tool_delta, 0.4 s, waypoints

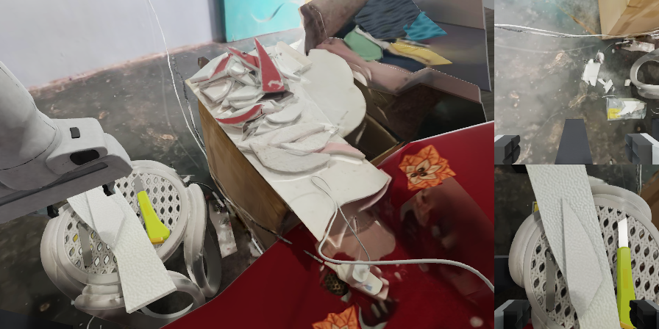R -286 369 222, -5 100 7, 87 1 49, 78. L -588 181 759, -2 100 -2, 43 -1 -90, 78. Camera 492, 0 78 63, 100 0 0

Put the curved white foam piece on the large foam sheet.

R503507524501500484500
